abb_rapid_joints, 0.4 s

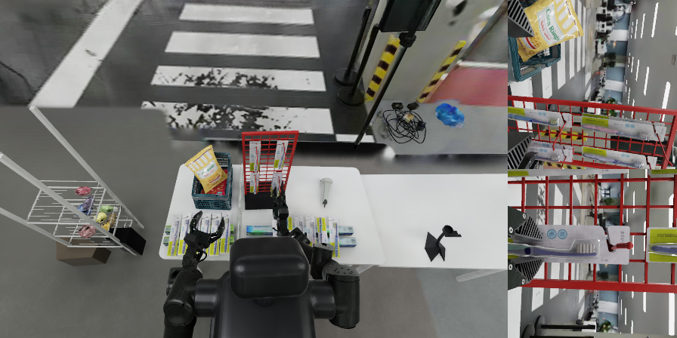R joints -35 -10 82 -35 -49 -50 -36, 605 -107 154, 100 5 2, 5 -100 0, 21. L joints 37 11 8 -125 16 -4 -19, 406 219 289, 95 -31 -2, -31 -95 7, 106. Camera -89 33 1429, 54 0 -84, 1 -100 1
T_ROB_R: MoveAbsJ [-35.3,-9.8,81.6,-35.0,-48.9,-50.0,-36.5], vmax, fine, tool0;
T_ROB_R: g_MoveTo 20.8;
T_ROB_L: MoveAbsJ [36.7,10.5,8.0,-124.8,15.8,-4.5,-18.6], vmax, fine, tool0;
T_ROB_L: g_MoveTo 106.2;

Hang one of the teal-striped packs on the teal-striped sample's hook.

T_ROB_R: MoveAbsJ [-35.3,-11.5,82.2,-38.6,-48.3,-48.6,-38.3], vmax, fine, tool0;
T_ROB_R: g_MoveTo 36.6;
